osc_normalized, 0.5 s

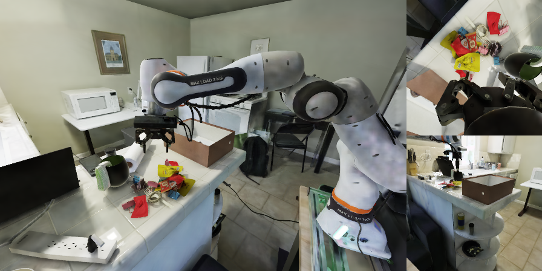R 709 282 132, 7 4 -100, 73 67 8, 83. Camera 262 676 471, 45 -79 -42, -86 -51 2

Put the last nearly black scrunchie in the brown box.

[-0.038, 0.245, -0.052, 0.010, -0.005, -0.028, -0.88]
